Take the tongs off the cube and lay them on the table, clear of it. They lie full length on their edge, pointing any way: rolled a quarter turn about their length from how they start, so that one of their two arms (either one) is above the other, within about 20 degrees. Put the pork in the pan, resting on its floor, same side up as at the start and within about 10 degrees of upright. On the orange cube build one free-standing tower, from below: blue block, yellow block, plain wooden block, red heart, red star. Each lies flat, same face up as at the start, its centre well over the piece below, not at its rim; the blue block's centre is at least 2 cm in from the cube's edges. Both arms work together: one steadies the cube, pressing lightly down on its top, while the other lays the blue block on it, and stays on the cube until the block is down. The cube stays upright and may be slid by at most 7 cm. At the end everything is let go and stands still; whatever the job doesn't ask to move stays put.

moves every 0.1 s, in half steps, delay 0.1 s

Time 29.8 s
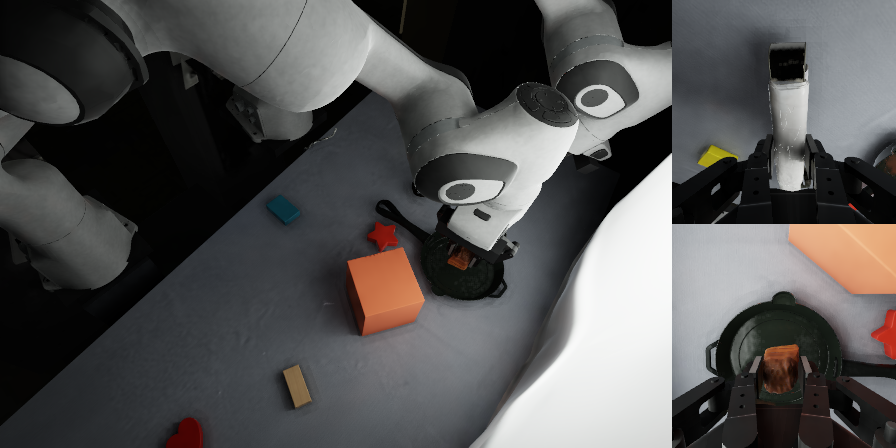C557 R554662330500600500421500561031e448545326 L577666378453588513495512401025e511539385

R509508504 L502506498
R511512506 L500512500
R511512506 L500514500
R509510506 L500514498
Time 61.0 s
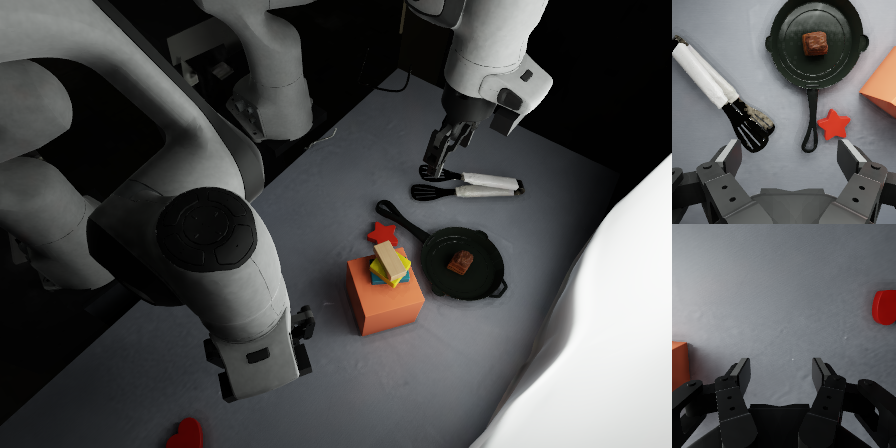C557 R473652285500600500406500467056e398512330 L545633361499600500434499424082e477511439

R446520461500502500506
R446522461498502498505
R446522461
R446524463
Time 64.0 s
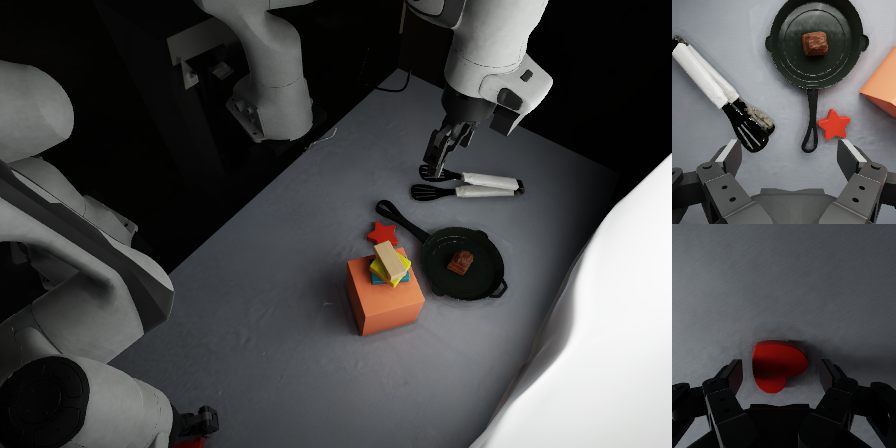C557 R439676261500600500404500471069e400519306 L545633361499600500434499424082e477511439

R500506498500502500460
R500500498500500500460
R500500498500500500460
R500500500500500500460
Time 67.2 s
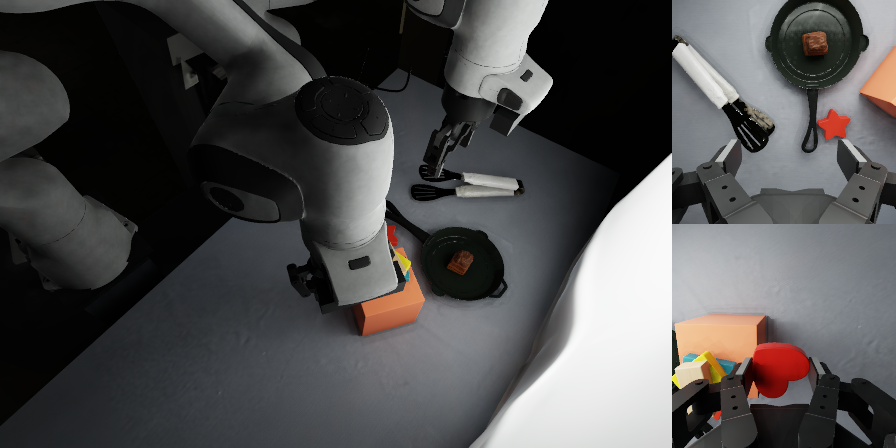C557 R501640306501600500404501472049e404514331 L545633361499600500434499424082e477511439

R550482538
R530490522
R523492517
R525492517
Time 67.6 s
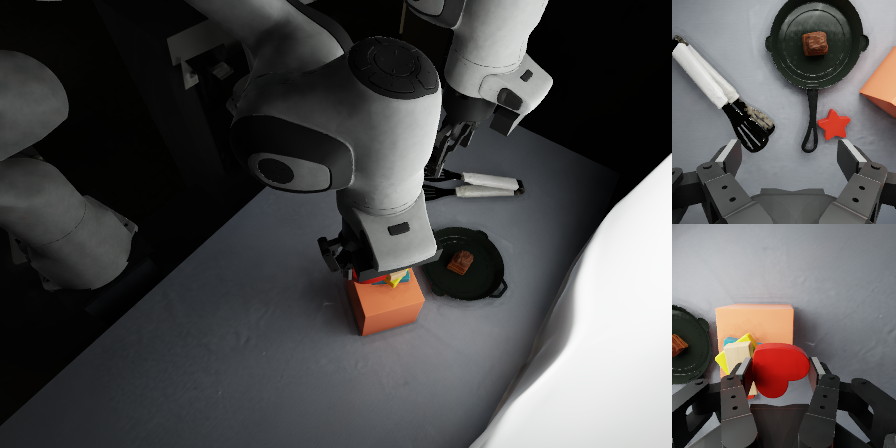C557 R509637312500600500404500472049e408515329 L545633361499600500434499424082e477511439

R530490524
R523492519
R517496509
R515498509
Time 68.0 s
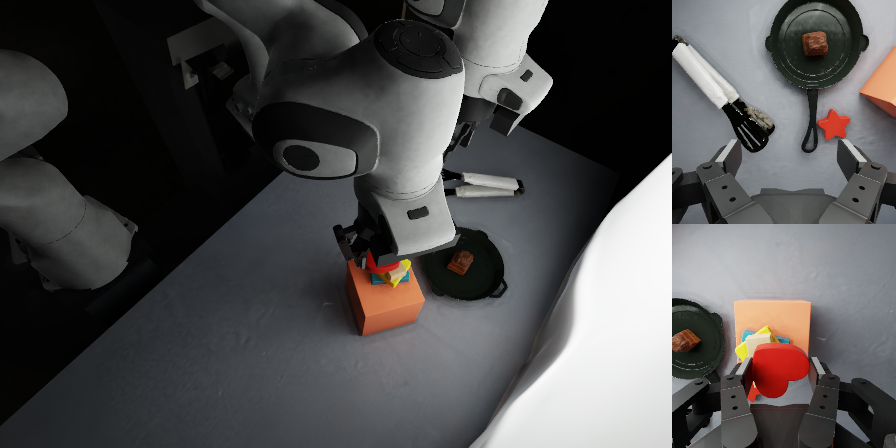C557 R514636316500600500404500472049e410516328 L545633361499600500434499424082e477511439

R514498511
R510496510
R511496508
R511496508
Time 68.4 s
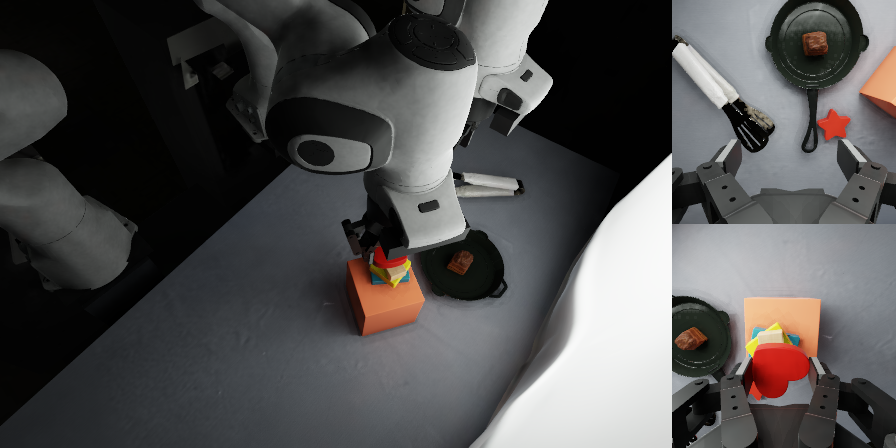C557 R517635318500600500404500472049e412517327 L545633361499600500434499424082e477511439

R509498506
R506498503
hold
hold
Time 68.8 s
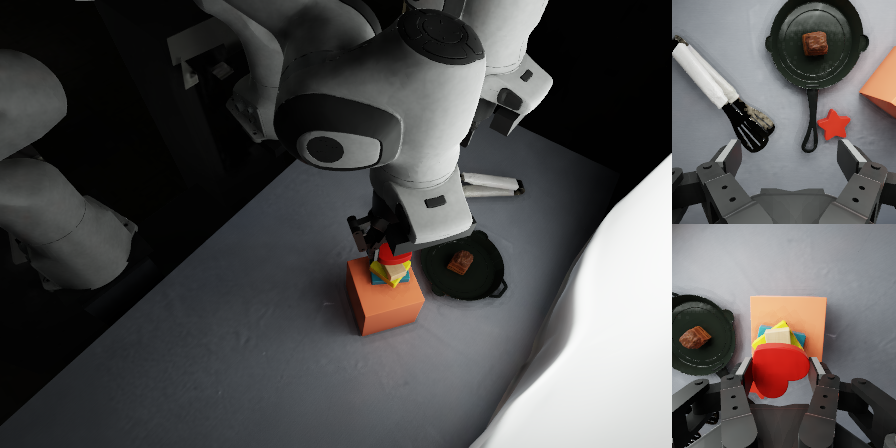C557 R519635319500600500404500472049e413517326 L545633361499600500434499424082e477511439

hold
R500510500 L498504500500494500500
R500520500 L494510497500486500500
R500524500 L491516494500480498500
R500520500 L489520492498476498500
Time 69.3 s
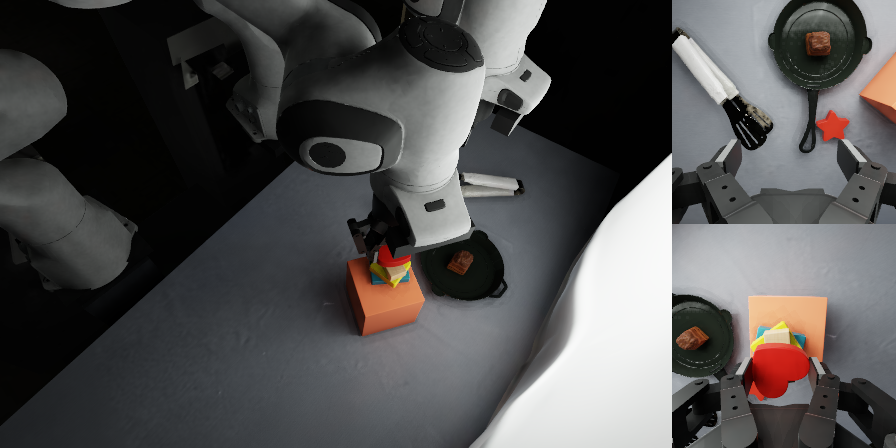C557 R518637319500600500404500472049e414518325 L544634361499600500440499420082e477511438

R500512500 L489520492500476500500
R500510500 L489520494500476500500
R500508500498500500515 L489518492500474500500
R500504498498500500515 L489520492498474498500
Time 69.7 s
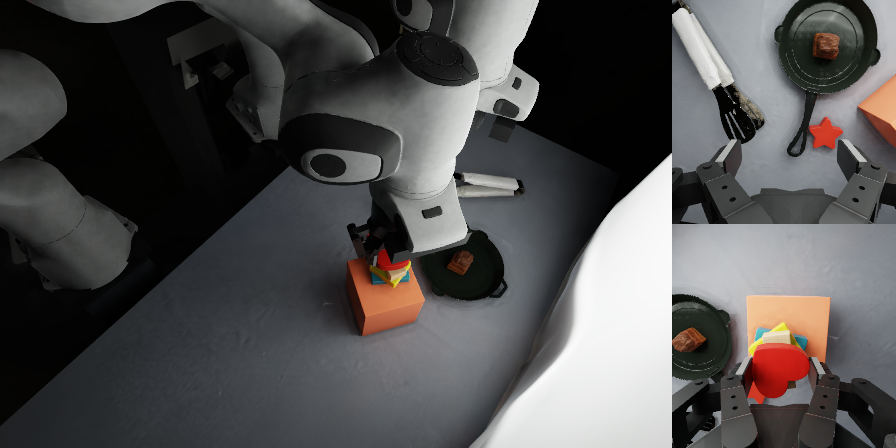C557 R518640319500600500404500472049e415518324 L542637359500600500456500410082e477511436

R500502500500500500515 L489520494500474500500
R500500500500500500509 L491520494500474500500
R498478498 L489520492500474500500
R498456498 L489520492498474498500
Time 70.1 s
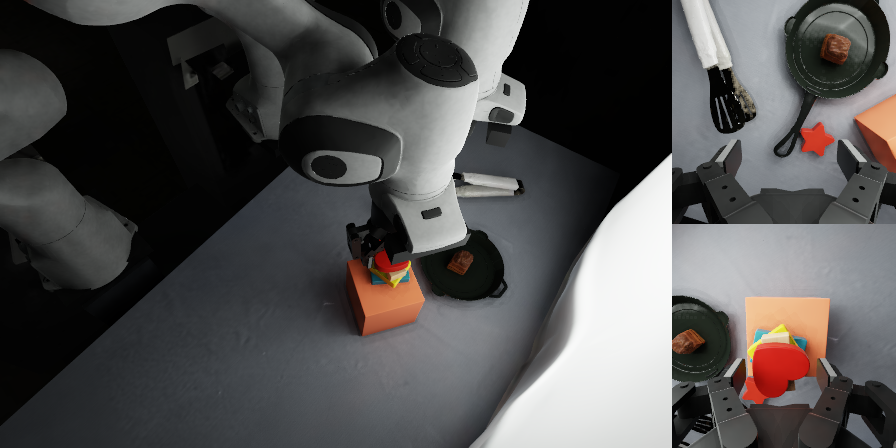C557 R519640318500600500404500472064e415518325 L539641358500600500474500403082e478511433

R479446484 L487520493500474500500
R459458472 L489520492500476500500
R445482459 L492520490500476500500
R445494457 L490520490500474498500
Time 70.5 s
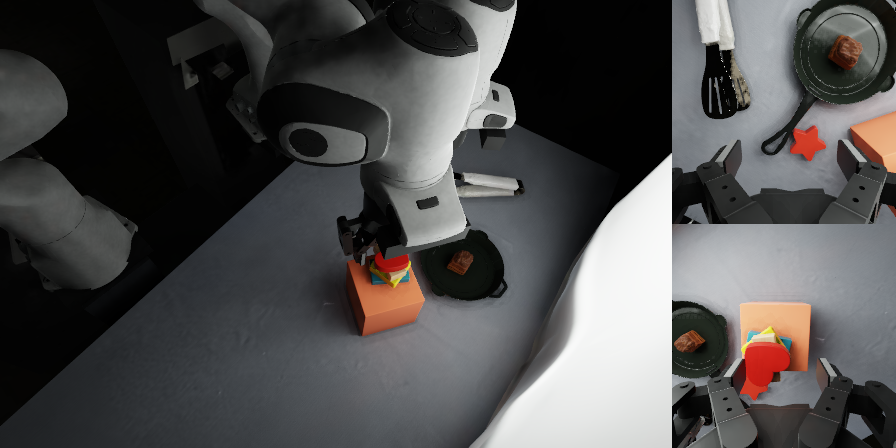C557 R514631314499600499404499472064e409515329 L537645357500600500493500400082e478511430

R447496457502500498505 L487520493500474500500
R445496457500500498505 L489520494498474500500
R445494457 L491520494498474500500
R445494459 L489520494500474500500
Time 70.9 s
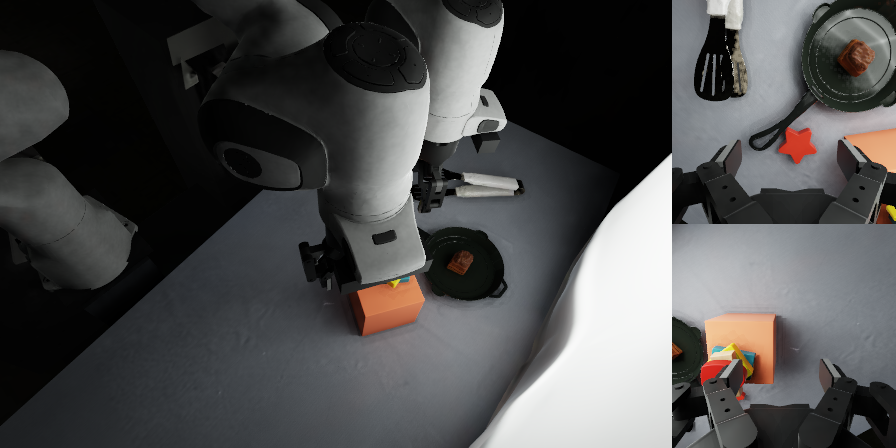C557 R503630305500600499404499472069e401513333 L535648355500600499513499401082e478511426

R447494457 L487520492500474500500
R445494455 L489520492500474500500
R447494457502500498505 L489522492500474498500
R447494459502500498505 L489520492500476498500
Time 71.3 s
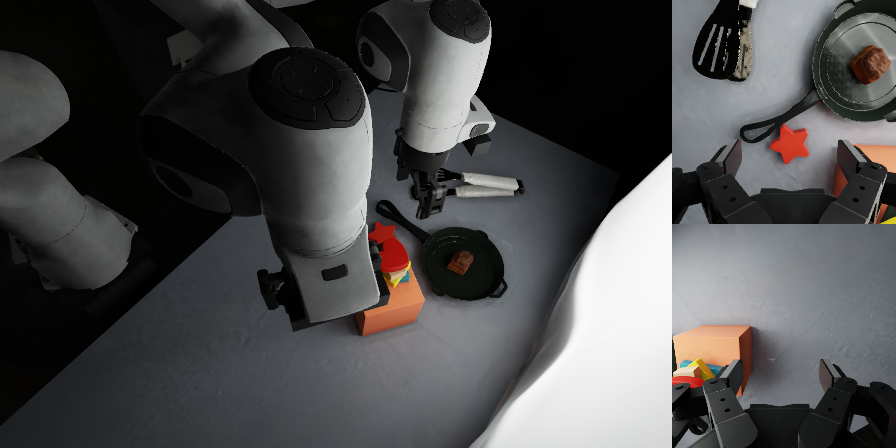C557 R492629295500600500404500472070e395511338 L532652354500600500532500405082e479511423

R445494457500500500505 L487520492500476500500
R445496457 L487520493500474500500
R445494457 L489520492500474500500
R445494457 L489520492498474500500
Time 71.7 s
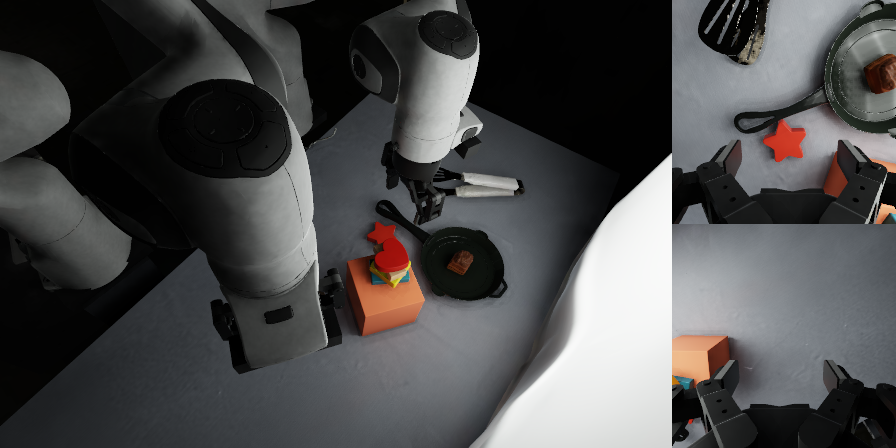C557 R481628286500600499404499472076e391511341 L530655353500600500549500413082e479512419

R445494457 L487520492498474500500
R447494459 L487520493500474500500
R447494459500498498505 L487522492500474500500
R445494457500498498505 L489520492500474500500
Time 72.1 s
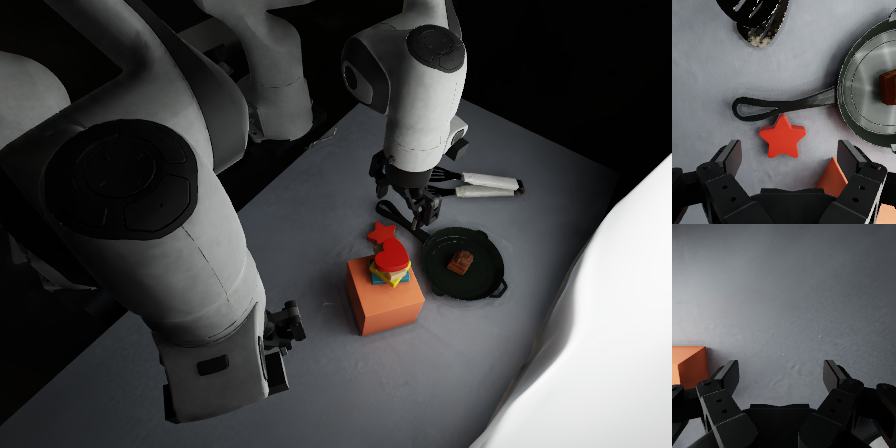C557 R470627277500600500404500472076e387511342 L527659352500600500566500424082e480513415

R445494457500500500505 L489520492500476498496
R449496460 L487518493500478500500
R468496476 L493512495500486500500
R473496481 L496510497500490500500
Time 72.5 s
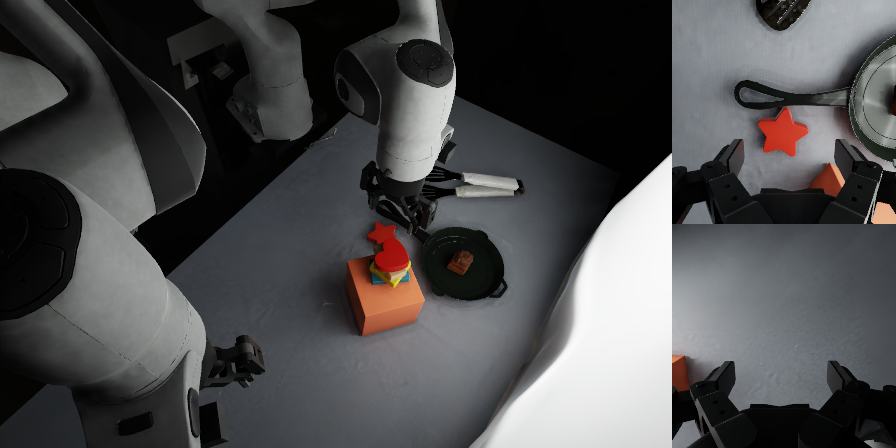C557 R460626268500600500404500472082e384510343 L525662350500600500577500436078e480513411

R473496483 L499508496500490498500
R466496477 L497510495500490498500
R473498483 L496510497500492500500
R482498488 L498506498
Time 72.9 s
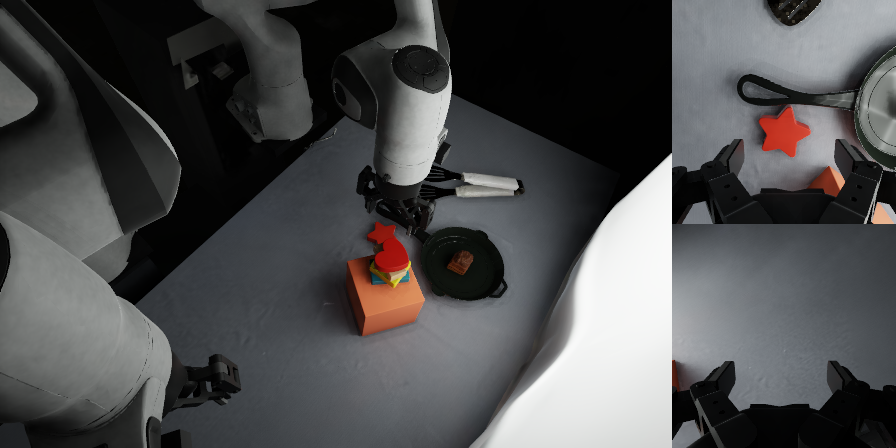C557 R455626264500600500404500472082e383510343 L524664350501600500582500442078e480514409

R485498491 L498504498498496500500
R484498489 L498506498498496500500
R485498491 L498506498500496500500
R485498491 L498506498500496500500
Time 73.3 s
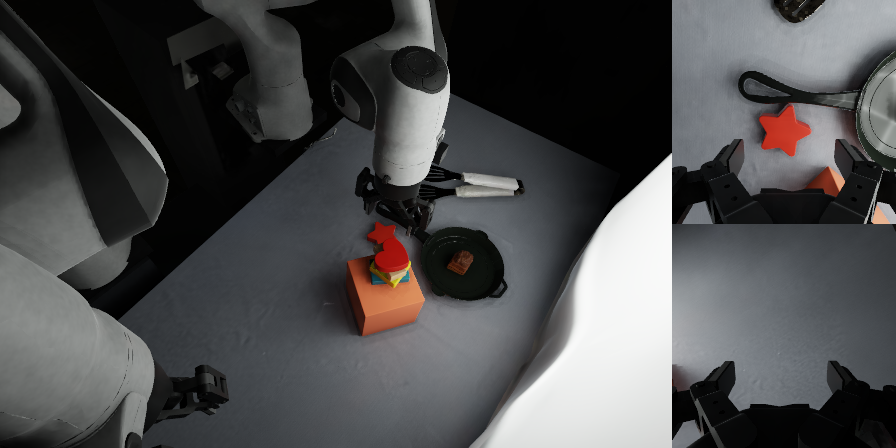C557 R453626261500600500404500472082e383510343 L523664350500600500583499445078e480514409

R485498493 L500504498
R489498494 L498506500500496500500
R494498499 L500506500
R496498501
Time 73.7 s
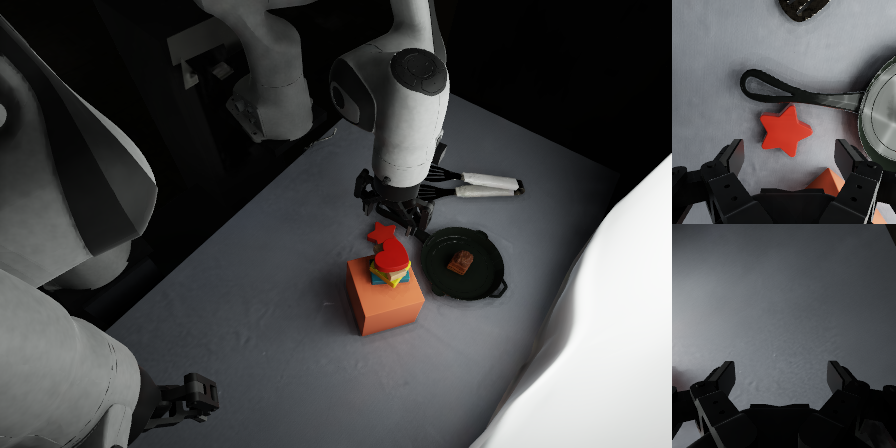C557 R451625260500600500404500472082e383510343 L523665350500600500585500447078e480514408

hold
hold
hold
hold
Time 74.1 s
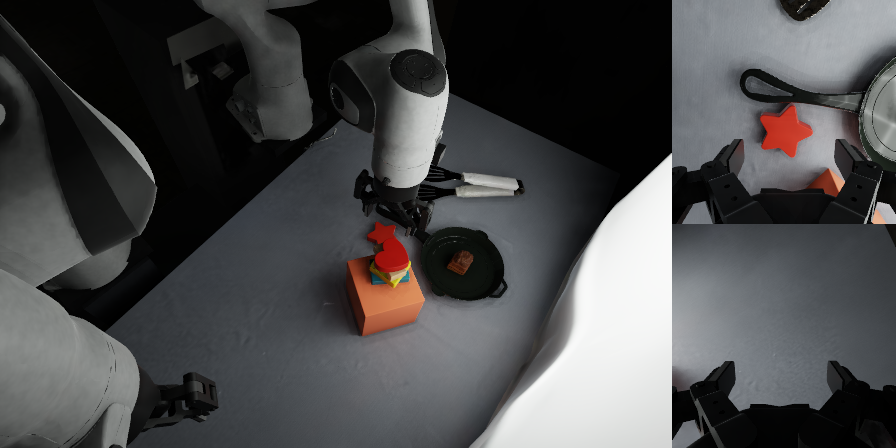C557 R450625260500600500404500472082e383510343 L523665350500600500585500447078e480514408

hold
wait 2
L500518498
L500534498
L500548498
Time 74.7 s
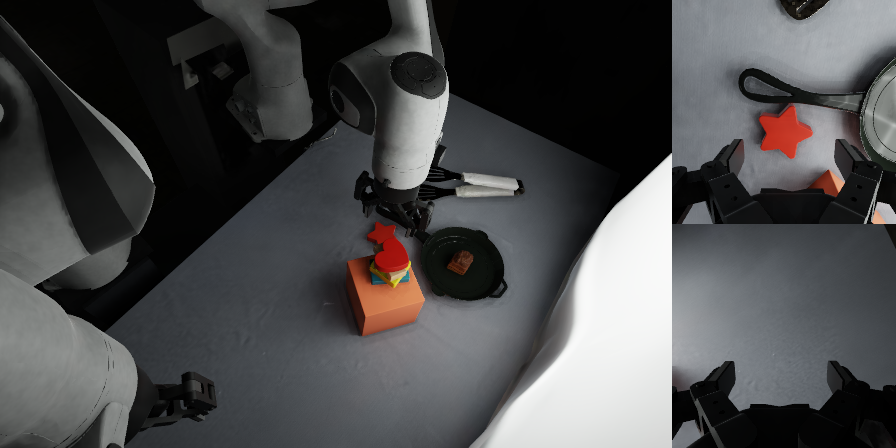C557 R450625260500600500404500472082e383510344 L523667350500600500585500447078e481515405

L499546496
L501532496
L500524498
L502510500500500500460
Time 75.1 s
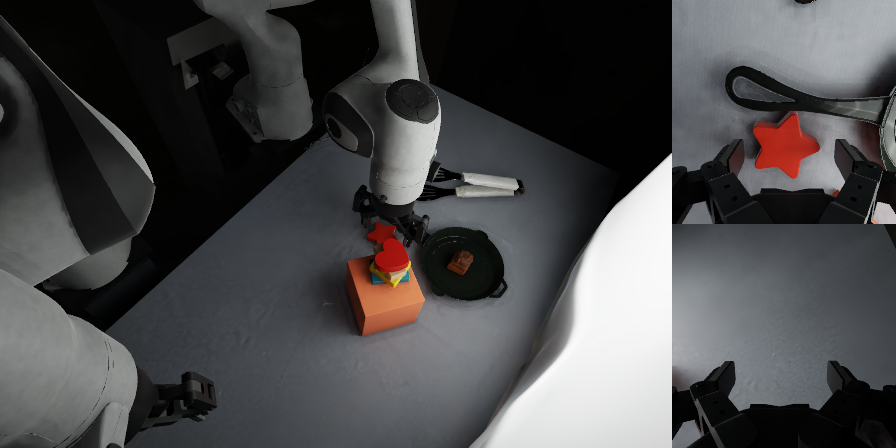C557 R450625260500600500404500472082e383510344 L523676349500600500585500447078e483519396

L500504500500500500460
L500500498500500500460
L500500500500500500460e491500494
L500500500500500500460
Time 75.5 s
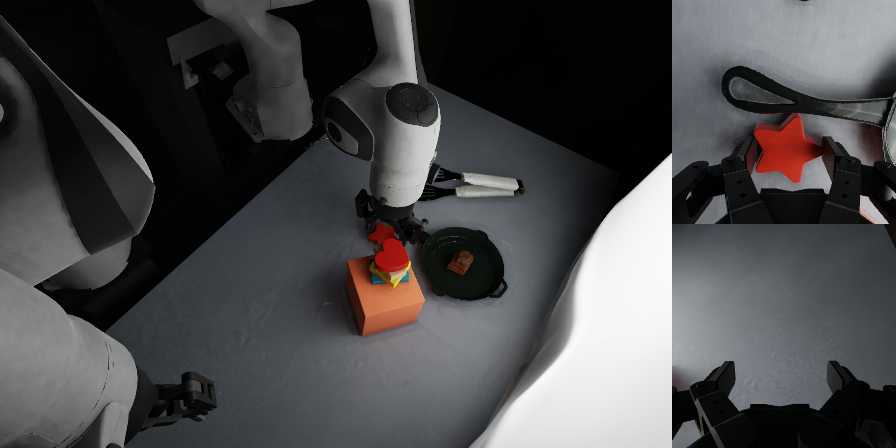C557 R450625260500600500404500472082e383510344 L523677349500600500585500447056e483520395

L498500500500502500460
L496480497500500500460
L493462495
L488438488500502500490
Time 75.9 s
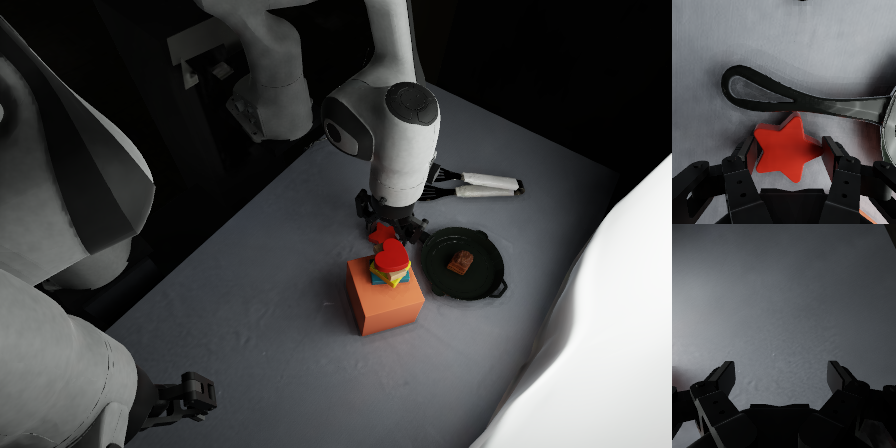C557 R450625260500600500404500472082e383510344 L523675348501600500585499447056e482519396

L486434489500506500490
L494434491500508500490
L496436491500510500490
L498436489502514502490
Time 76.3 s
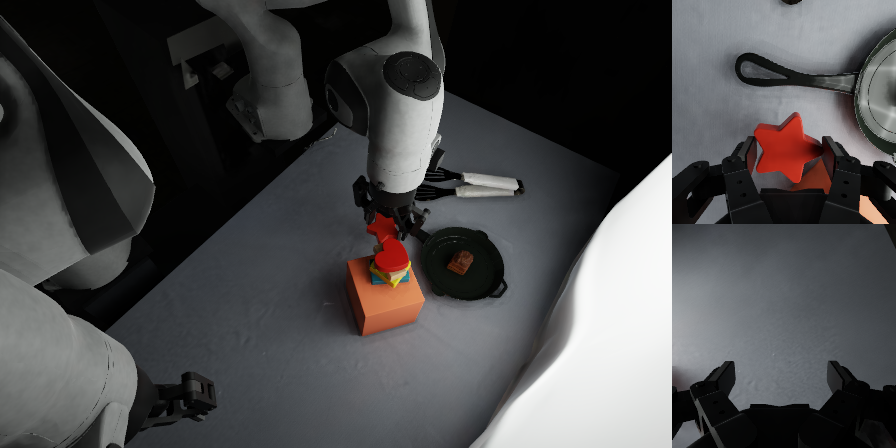C557 R450625260500600500404500472082e383510344 L521662346501600499582499442056e479514409

L498436487502516502490
L501436486500518502490
L500436488500518500490
L498436489500518500490
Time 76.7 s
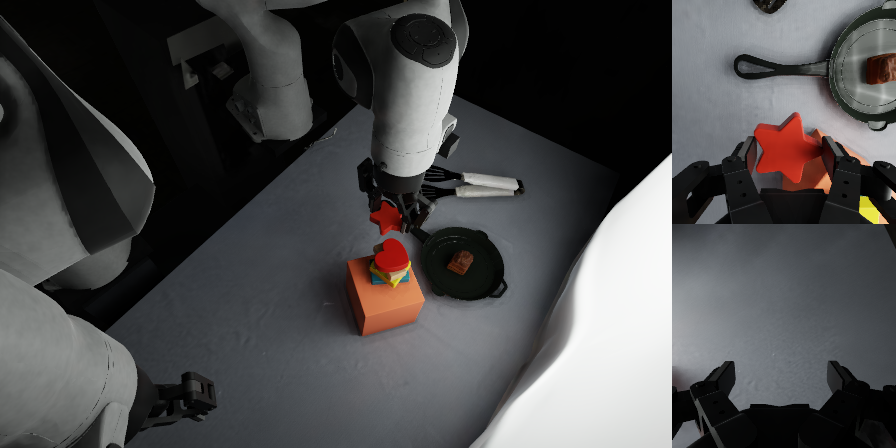C557 R450625260500600500404500472082e383510344 L522649343501600500574499433056e478511421

L499436486502518502490
L496442477500522502490
L495446471500528502490
L491460460500534502490
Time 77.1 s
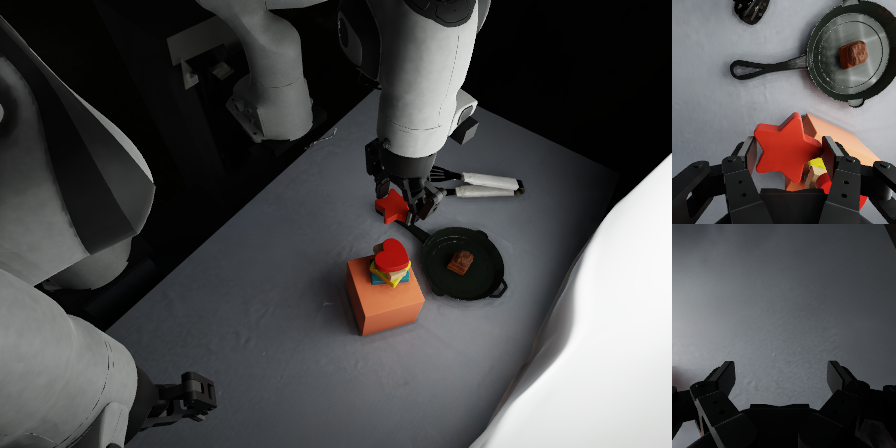C557 R450625260500600500404500472082e383510344 L523636339502600499563498422056e476511428

L490470457502536502490
L491486449501534504490
L491494451501532504490
L494500468499520504490
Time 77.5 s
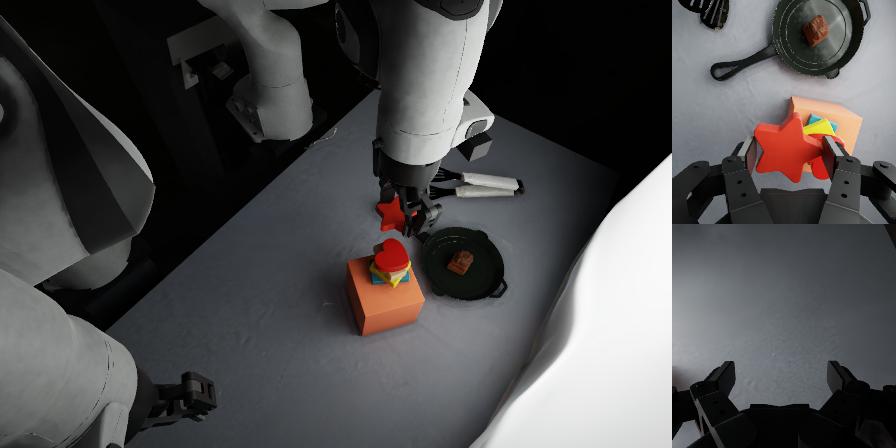C557 R450625260500600500404500472082e383510344 L522630330502600500541499409056e476511425

L495498475500516502490
L492498476500520502490
L491500470500520502490
L490502476499514504490
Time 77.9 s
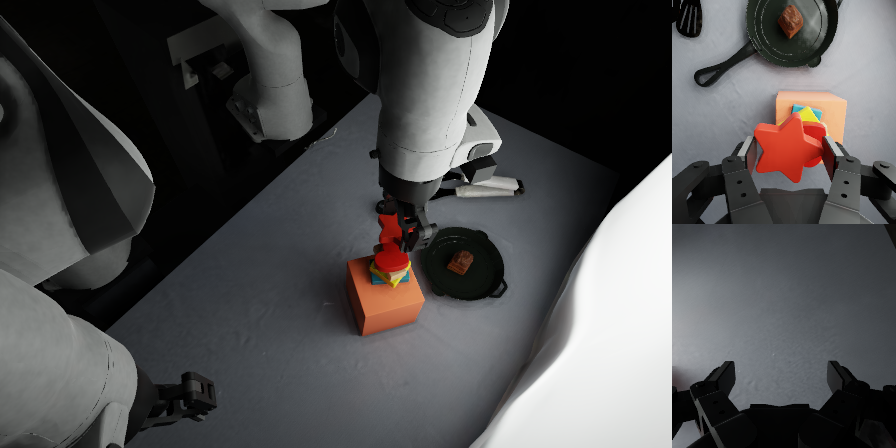C557 R450625260500600500404500472082e383510344 L521630324502600500527499404056e476511420

L493500482499512504490
L495498485500512502490
L495500485500510502490
L493500484500510502490
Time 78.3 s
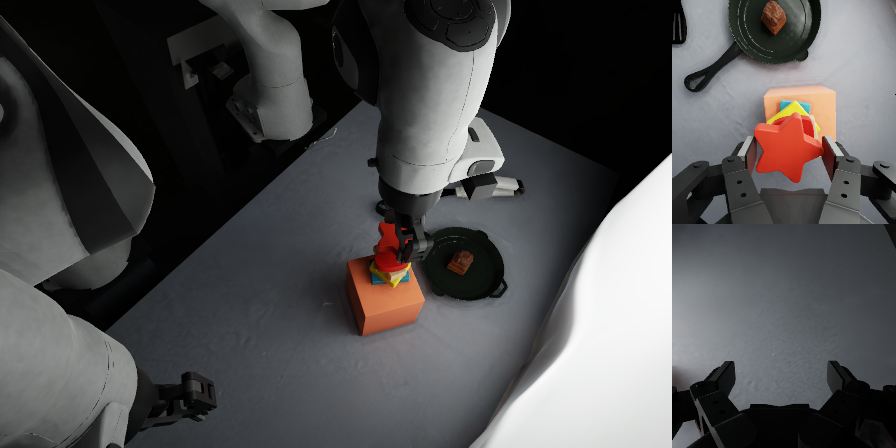C557 R450625260500600500404500472082e383510344 L521630321502600500518500402056e476512417

L493500484499510504490
L494500489500506502490
L495500495
L496498499
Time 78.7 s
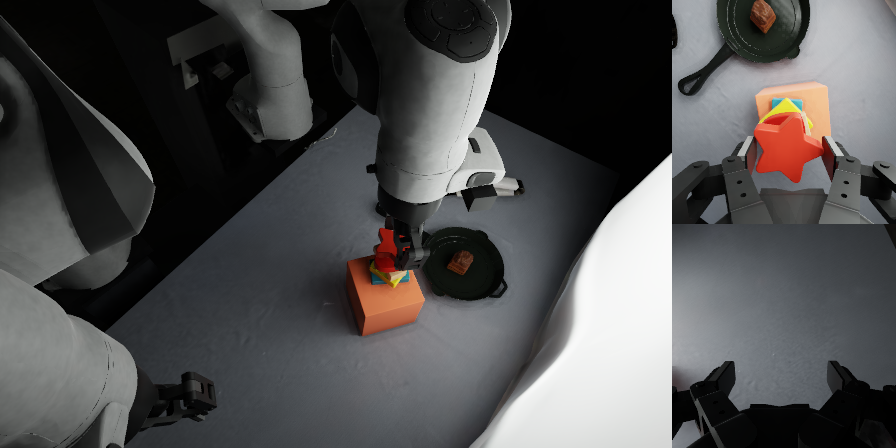C557 R450625260500600500404500472082e383510344 L520631318501600500513500401056e476512414

L496498499
L496498499
L496498499
L496498499
L496500499
hold
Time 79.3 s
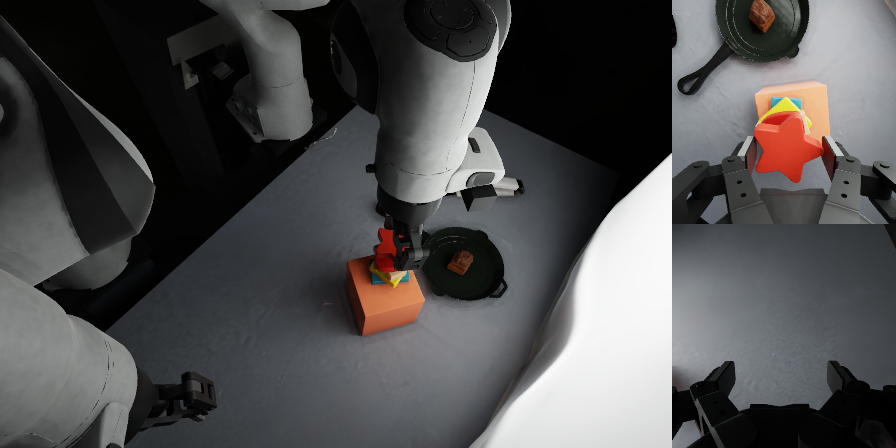C557 R450625260500600500404500472082e383510344 L520630318501600500513500401056e476512415

hold
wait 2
L498510502
L497520504
L500526502
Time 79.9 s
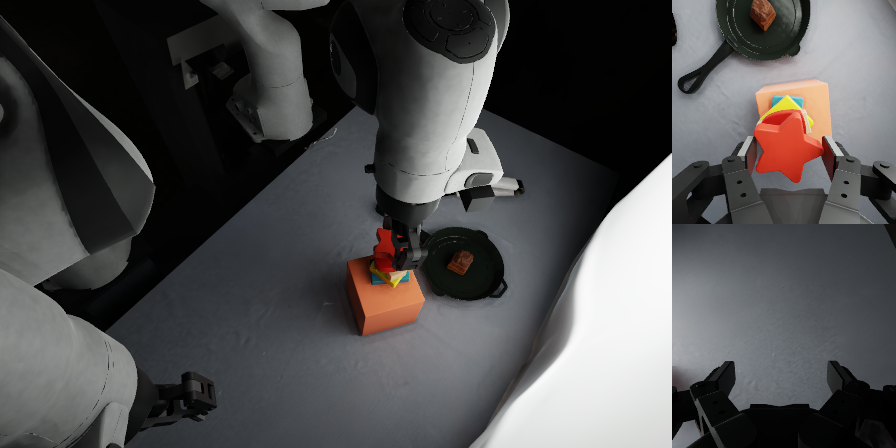C557 R450625260500600500404500472082e383510344 L519631319500600500513500401056e476512414

L500524500
L500516498
L500512498
L502508498500500500515
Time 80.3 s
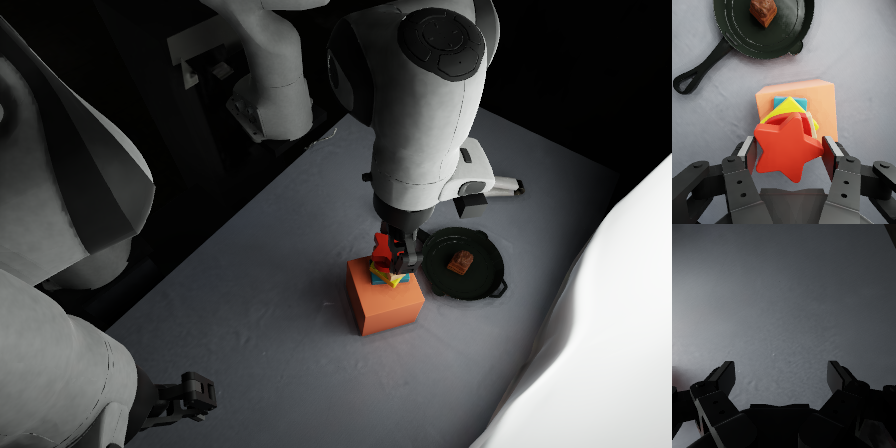C557 R450625260500600500404500472082e383510344 L519635319501600500513500401056e476513412

L502506498500500500515
L500502498498500500515
L501500496498500500509
L500480500
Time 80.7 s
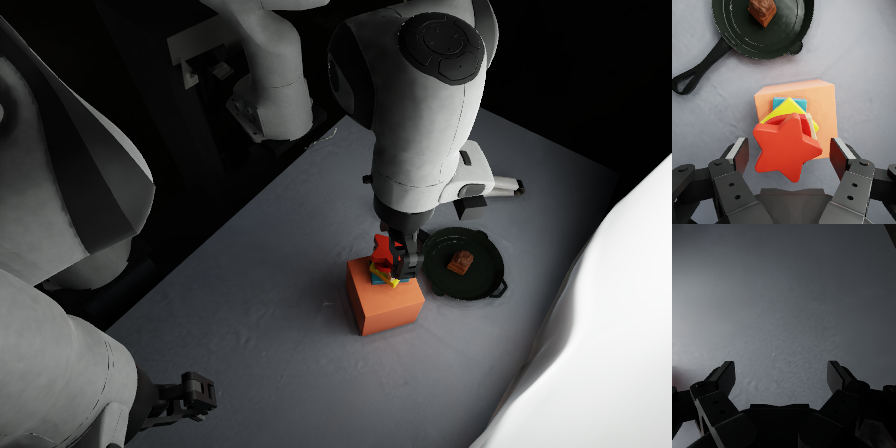C557 R450625260500600500404500472082e383510344 L519636319500600500513500401070e476513413

L500458502
L492440519
L488442532
L479458549502500500508
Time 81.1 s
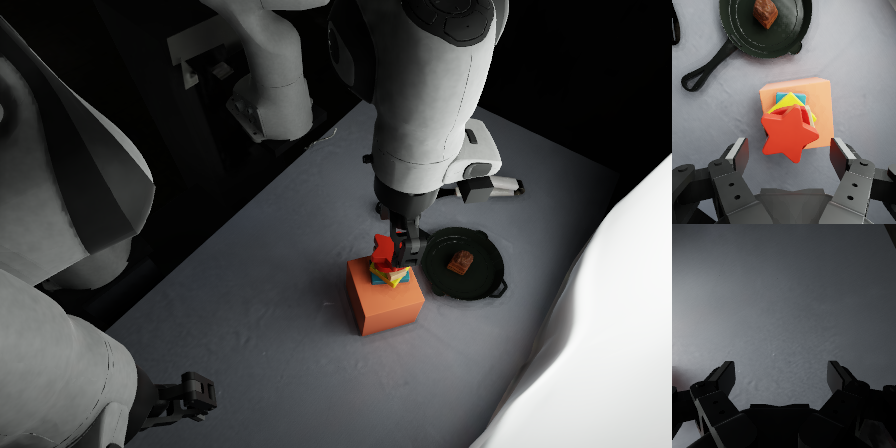C557 R450625260500600500404500472082e383510344 L518628321500600499513499401070e476512419

L478468551500500498508
L485484534500498498505
L489486526
L489488526
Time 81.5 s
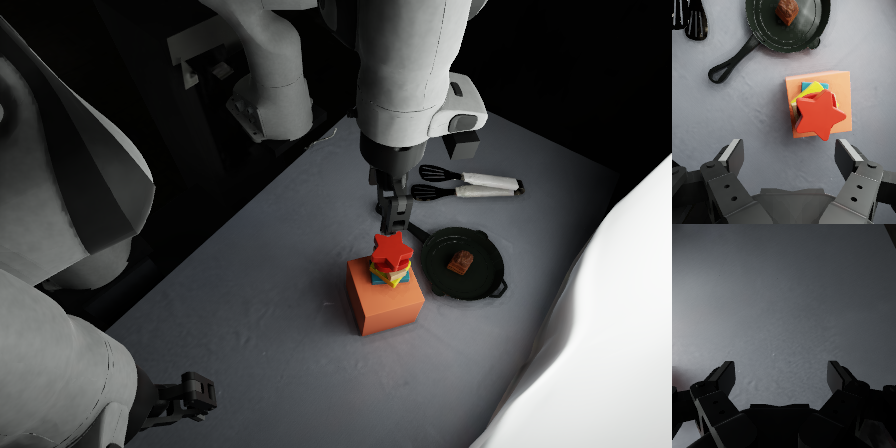C557 R450625260500600500404500472082e383510344 L514621329500600499513499401078e476511433

L488482530
L491482527500500500505
L494490519500500498507
L493494513500500498506
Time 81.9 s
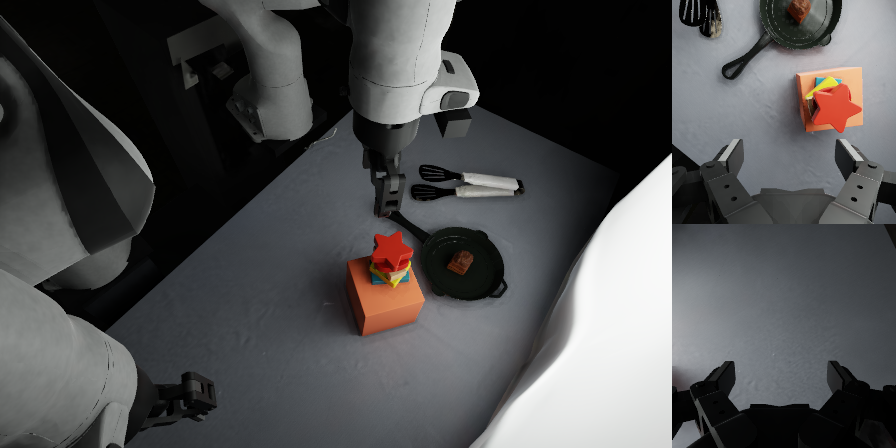C557 R450625260500600500404500472082e383510344 L512618334500600499513499401081e475511440

L493492513
L497490514
L497492514
L495494513
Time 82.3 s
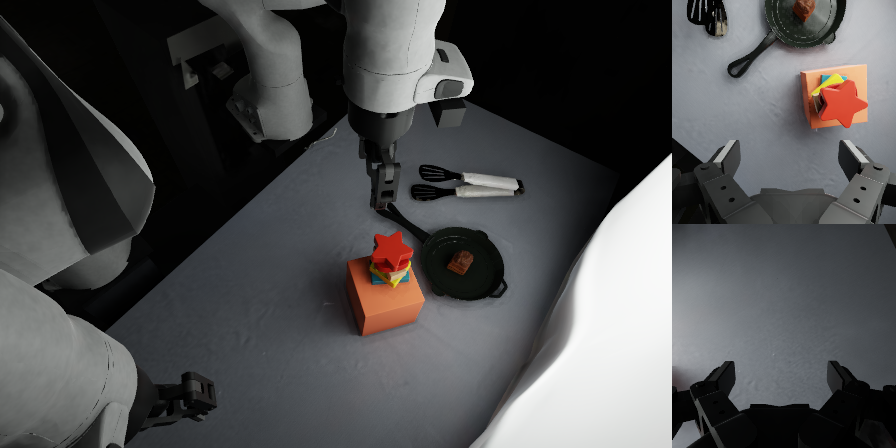C557 R450625260500600500404500472082e383510344 L511617337500600499513499401084e475512443

L498496510
L501496504
hold
hold
